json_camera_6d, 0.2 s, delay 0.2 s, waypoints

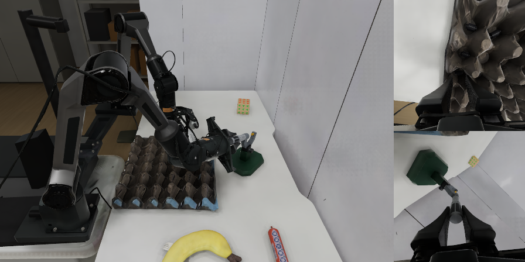R 112 28 763, 64 -14 76, -36 -92 13, 24. L -99 34 940, 0 82 57, 22 55 -80, 27. Camera 598, 0 -83 -56
{"right": {"position": [0.112, 0.028, 0.763], "rotation": [-0.683, 0.354, 0.639, -0.360, -0.924, 0.128], "gripper": 0.024}, "left": {"position": [-0.099, 0.034, 0.940], "rotation": [0.976, -0.125, 0.181, 0.220, 0.555, -0.802], "gripper": 0.027}}

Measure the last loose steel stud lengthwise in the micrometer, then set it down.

{"right": {"position": [0.112, 0.028, 0.763], "rotation": [-0.685, 0.357, 0.635, -0.361, -0.924, 0.131], "gripper": 0.017}, "left": {"position": [-0.089, -0.033, 0.967], "rotation": [0.888, 0.251, -0.385, -0.459, 0.501, -0.733], "gripper": 0.026}}
